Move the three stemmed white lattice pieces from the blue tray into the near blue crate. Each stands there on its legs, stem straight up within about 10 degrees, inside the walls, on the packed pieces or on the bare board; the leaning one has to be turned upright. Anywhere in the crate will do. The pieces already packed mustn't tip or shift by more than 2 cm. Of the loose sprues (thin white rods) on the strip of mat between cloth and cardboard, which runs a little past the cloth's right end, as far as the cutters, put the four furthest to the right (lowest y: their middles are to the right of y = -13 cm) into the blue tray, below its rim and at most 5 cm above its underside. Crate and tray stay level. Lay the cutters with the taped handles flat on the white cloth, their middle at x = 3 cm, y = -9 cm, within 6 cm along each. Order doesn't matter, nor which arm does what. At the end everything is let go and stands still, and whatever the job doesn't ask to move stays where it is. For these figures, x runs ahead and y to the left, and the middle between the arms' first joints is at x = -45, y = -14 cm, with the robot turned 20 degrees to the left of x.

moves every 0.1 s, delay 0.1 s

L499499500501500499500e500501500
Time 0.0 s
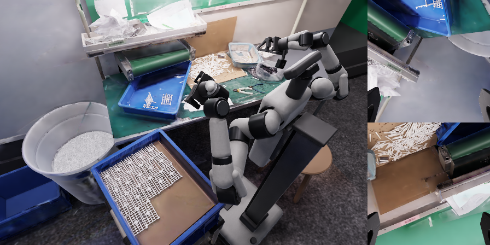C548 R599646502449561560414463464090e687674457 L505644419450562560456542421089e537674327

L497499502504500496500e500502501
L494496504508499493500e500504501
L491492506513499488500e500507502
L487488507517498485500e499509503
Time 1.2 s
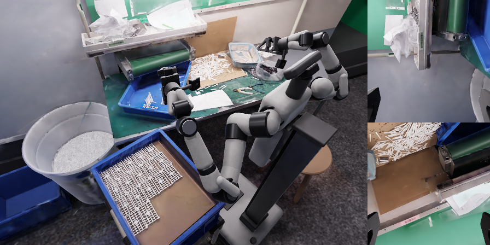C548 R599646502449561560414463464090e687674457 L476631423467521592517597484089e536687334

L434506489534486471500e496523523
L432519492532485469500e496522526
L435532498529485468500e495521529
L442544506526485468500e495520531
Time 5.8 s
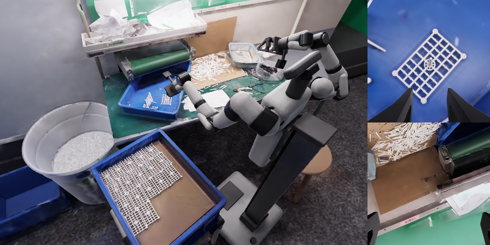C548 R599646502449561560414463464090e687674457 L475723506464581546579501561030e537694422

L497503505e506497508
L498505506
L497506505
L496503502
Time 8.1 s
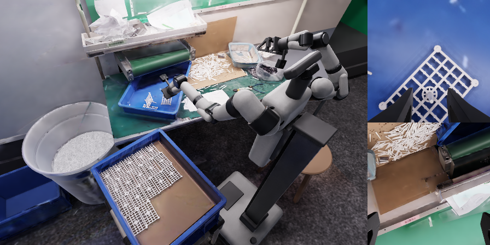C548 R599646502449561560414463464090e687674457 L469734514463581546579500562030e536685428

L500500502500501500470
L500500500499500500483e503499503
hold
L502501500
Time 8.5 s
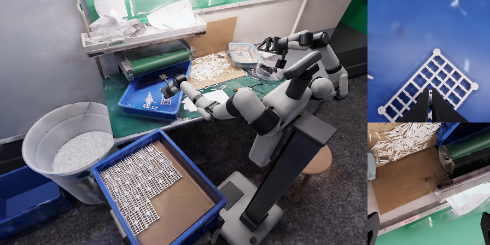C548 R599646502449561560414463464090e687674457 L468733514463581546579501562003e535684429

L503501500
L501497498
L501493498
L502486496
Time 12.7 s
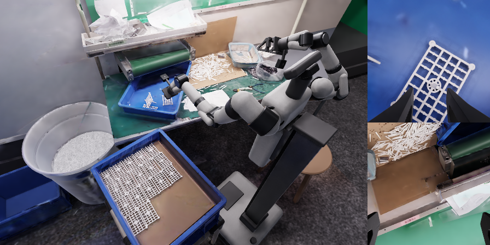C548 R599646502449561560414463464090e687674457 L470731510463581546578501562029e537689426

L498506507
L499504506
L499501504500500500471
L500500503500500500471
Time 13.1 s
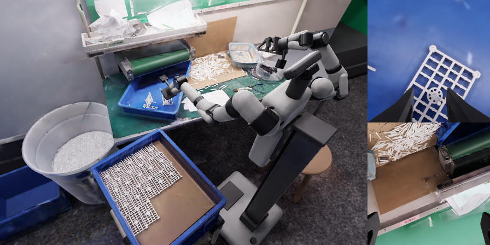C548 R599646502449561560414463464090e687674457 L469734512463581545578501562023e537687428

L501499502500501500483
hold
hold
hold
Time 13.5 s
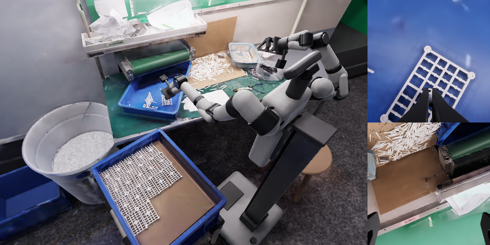C548 R599646502449561560414463464090e687674457 L469734513463581546578500562003e536686428

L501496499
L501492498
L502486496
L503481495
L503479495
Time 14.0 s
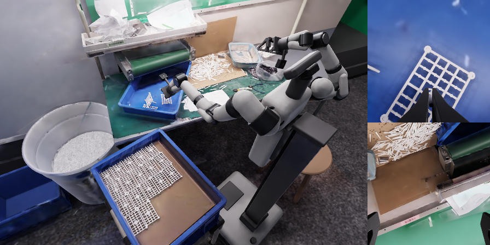C548 R599646502449561560414463464090e687674457 L469729512463581546578501562003e536686428

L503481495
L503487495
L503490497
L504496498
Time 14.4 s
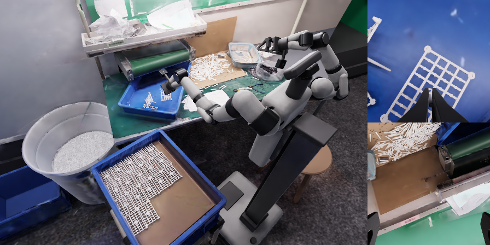C548 R599646502449561560414463464090e687674457 L469721510462581546578501562003e536687427

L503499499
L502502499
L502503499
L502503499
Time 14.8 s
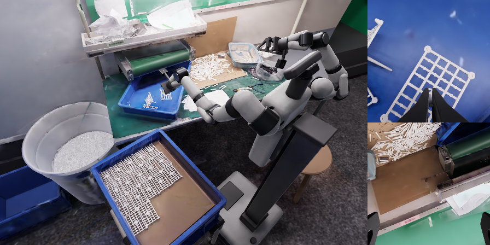C548 R599646502449561560414463464090e687674457 L469720510462580546578501562003e536687427

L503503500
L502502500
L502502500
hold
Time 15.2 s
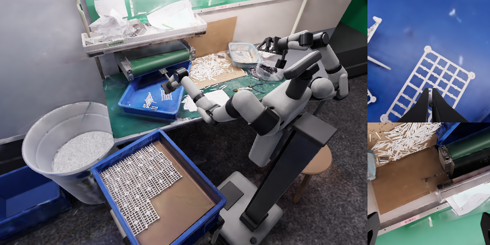C548 R599646502449561560414463464090e687674457 L469721510463581546578501562003e536687427

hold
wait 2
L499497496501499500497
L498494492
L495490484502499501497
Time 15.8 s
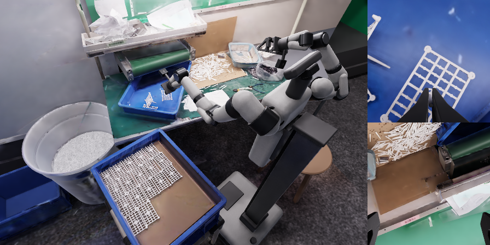C548 R599646502449561560414463464090e687674457 L470720509463581546578500562003e536688426

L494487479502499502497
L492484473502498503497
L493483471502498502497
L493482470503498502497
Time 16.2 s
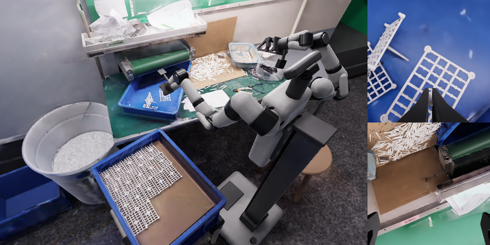C548 R599646502449561560414463464090e687674457 L468714501460578548577500564003e535693421

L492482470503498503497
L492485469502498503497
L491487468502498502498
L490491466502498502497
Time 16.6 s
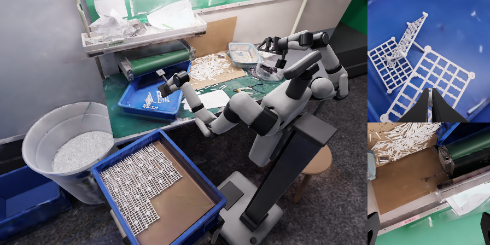C548 R599646502449561560414463464090e687674457 L466707490458575551577499564003e533698413

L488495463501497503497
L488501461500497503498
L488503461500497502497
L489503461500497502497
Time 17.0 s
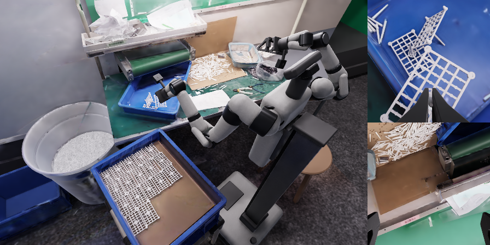C548 R599646502449561560414463464090e687674457 L463705477456573553576499565003e530701402

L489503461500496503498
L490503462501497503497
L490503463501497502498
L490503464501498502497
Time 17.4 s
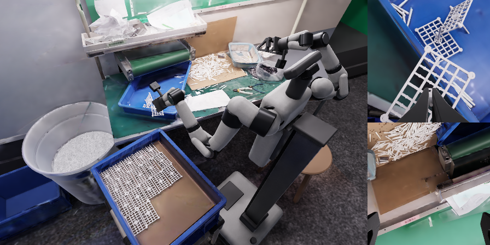C548 R599646502449561560414463464090e687674457 L460707462452571551573500568003e530705390

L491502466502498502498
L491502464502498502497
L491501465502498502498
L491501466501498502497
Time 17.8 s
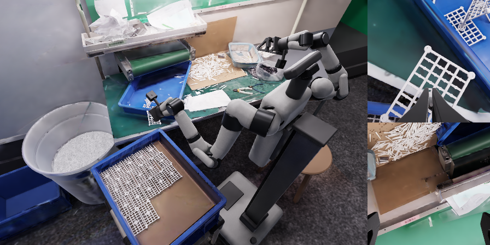C548 R599646502449561560414463464090e687674457 L457708448450570551571499570003e532707379

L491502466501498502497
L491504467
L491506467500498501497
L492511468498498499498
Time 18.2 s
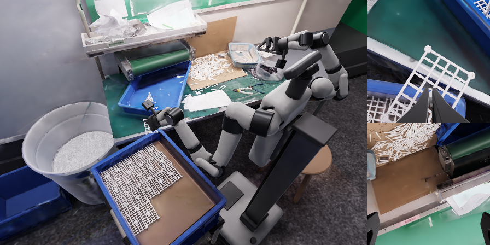C548 R599646502449561560414463464090e687674457 L453710434448569551569499572003e534708368

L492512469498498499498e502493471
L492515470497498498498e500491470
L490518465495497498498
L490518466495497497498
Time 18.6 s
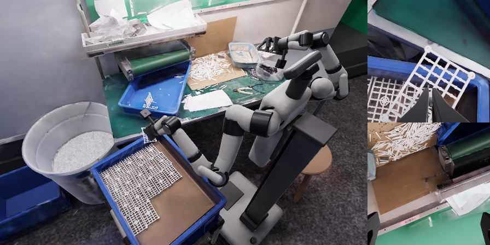C548 R599646502449561560414463464090e687674457 L452715423450572548569499573003e535706358

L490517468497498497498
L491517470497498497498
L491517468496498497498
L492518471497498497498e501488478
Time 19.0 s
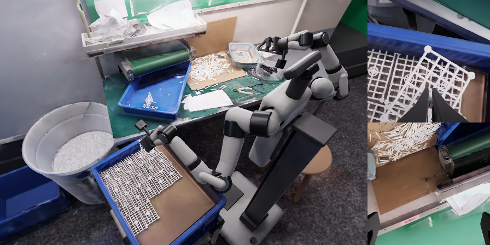C548 R599646502449561560414463464090e687674457 L449723410453577543567499575003e536703350

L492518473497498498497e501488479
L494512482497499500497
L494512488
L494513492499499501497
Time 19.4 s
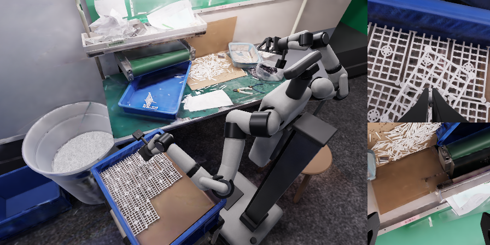C548 R599646502449561560414463464090e687674457 L448730402456581540566499575003e536699344

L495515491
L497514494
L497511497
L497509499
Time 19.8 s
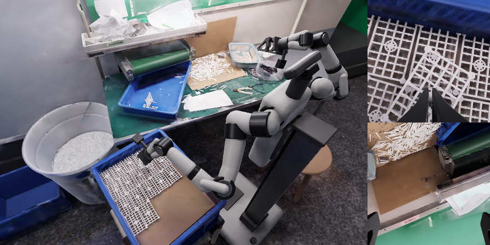C548 R599646502449561560414463464090e687674457 L447735400456581539565499576003e537699343

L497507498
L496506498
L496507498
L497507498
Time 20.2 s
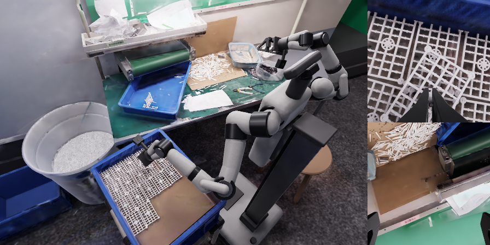C548 R599646502449561560414463464090e687674457 L447738400456581539566499575003e538700342

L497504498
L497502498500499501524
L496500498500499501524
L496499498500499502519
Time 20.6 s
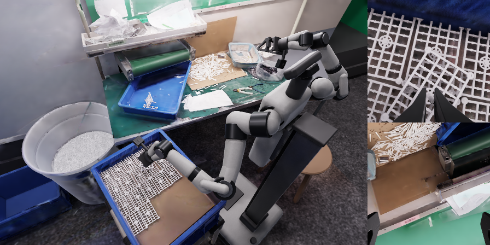C548 R599646502449561560414463464090e687674457 L447739400456581539566499575015e538700342

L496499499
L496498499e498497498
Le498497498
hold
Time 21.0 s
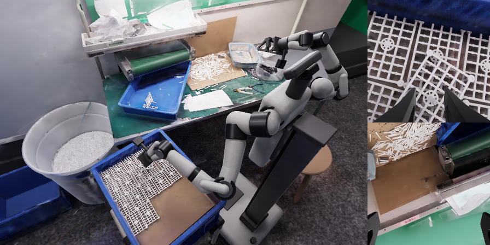C548 R599646502449561560414463464090e687674457 L446739400455580539565500576025e538700342

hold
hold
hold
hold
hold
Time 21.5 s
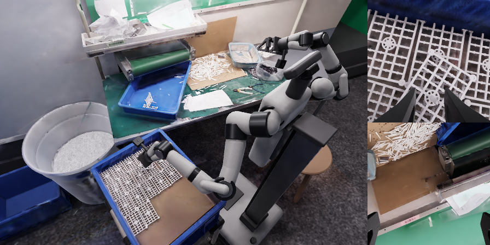C548 R599646502449561560414463464090e687674457 L446739400455580539565500576025e538699342

hold
L501495499
L502491499
L504483498
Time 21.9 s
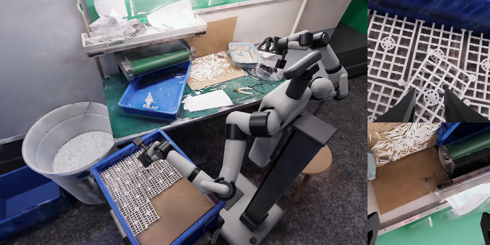C548 R599646502449561560414463464090e687674457 L446739399455580539565500576025e538699342

L505477500
L505474507500502502509
L505475513500503504509
L504477523501504507506
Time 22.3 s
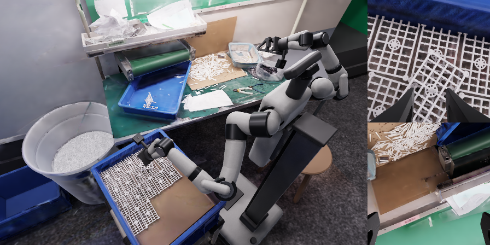C548 R599646502449561560414463464090e687674457 L448732399454580539565501576030e538699341

L501478528502504509500
L501481532502505510500
L500482533502505510500e494499504
L500481534502505510500e492498505
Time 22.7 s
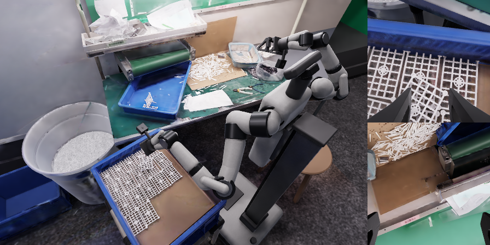C548 R599646502449561560414463464090e687674457 L448724409447574542569508572033e537700343

L501481535501505510500
L500482536500505509500
L499484535499505508500
L499487536497505507500
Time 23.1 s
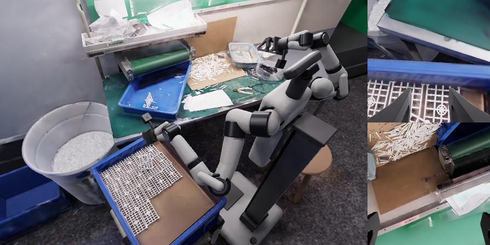C548 R599646502449561560414463464090e687674457 L448719423443568546572515568033e533699346

L499489536495505506500
L498489536495505505500
L495489534495504505500e481496527
L496491534494504504500e484497530
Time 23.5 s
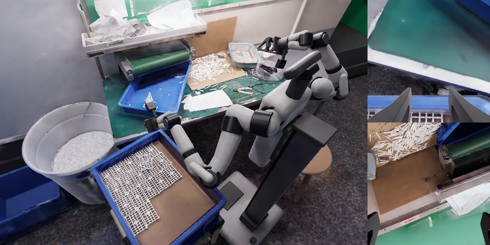C548 R599646502449561560414463464090e687674457 L449716438441566547576524561033e525696353

L500493536495505502500
L500491537495505503500
L498490535495504504500
L498491536495504504500e488492533
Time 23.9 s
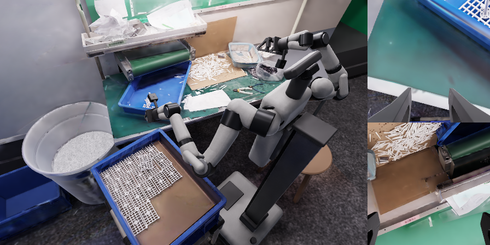C548 R599646502449561560414463464090e687674457 L449715452442567546579532553033e519693364

L498491535494504504500e490492534
L501492538495505502500
L502491538495505502500
L499490537495504503500
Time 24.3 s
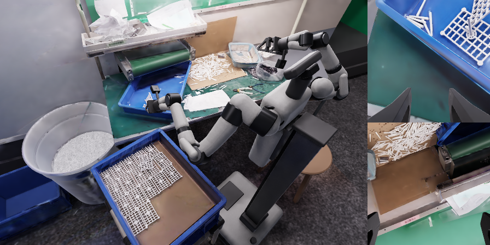C548 R599646502449561560414463464090e687674457 L448714465441569543580540545033e514689376

L500492538495505503500
L501494539496505503500
L501494538496505504500e499487534
L502495538497505504500
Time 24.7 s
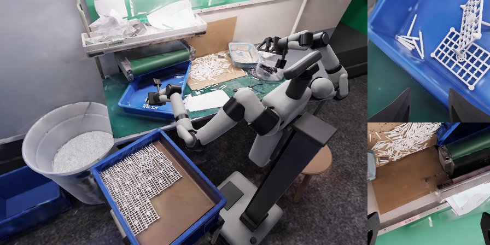C548 R599646502449561560414463464090e687674457 L448714478441570540580546538033e511682387

L504497534497505502500
L503498528498504502500
L501495523499503502500
L502496519499503501500
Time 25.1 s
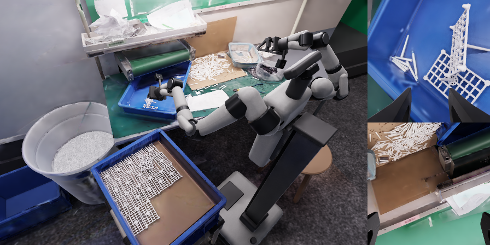C548 R599646502449561560414463464090e687674457 L448714489440570540580551531033e511678398

L503498516499503501500
L502497514
L502499512499502501500
L503498509
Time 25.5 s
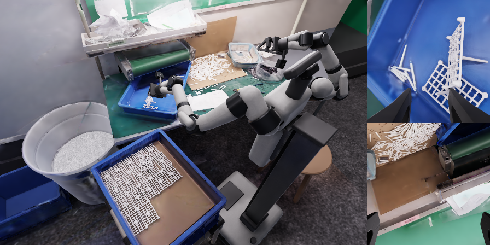C548 R599646502449561560414463464090e687674457 L448715494440569540580552529033e512676402

L503498509
L502498510499502501500
L502498511
L503497509
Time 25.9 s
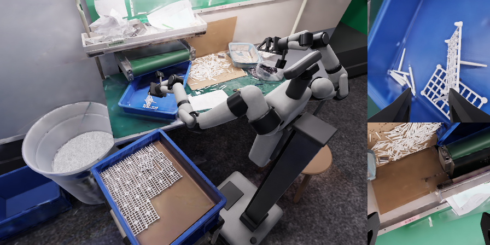C548 R599646502449561560414463464090e687674457 L448715496440570539580554527033e512675405

L502496506
L502497504
L502498503
L502498504
L502498504
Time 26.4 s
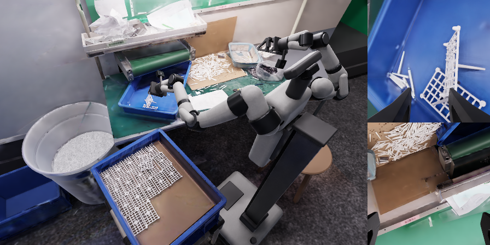C548 R599646502449561560414463464090e687674457 L448715497440569540580554527033e513674406

L501498503
hold
hold
hold
